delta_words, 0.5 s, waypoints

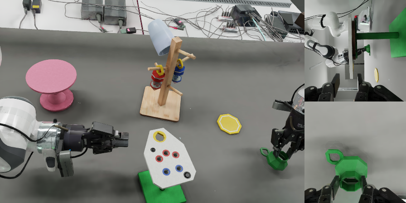R 563 708 422, -5 93 -37, 100 3 -4, 41. L 8 624 381, 100 0 5, 0 100 0, 34. Camera 787, 11 75 65, 99 -14 0

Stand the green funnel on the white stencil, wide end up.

R right 8 up 9 away 1 cw 1 tipright 2 close 40 L right 0 tipaway 0 open 1
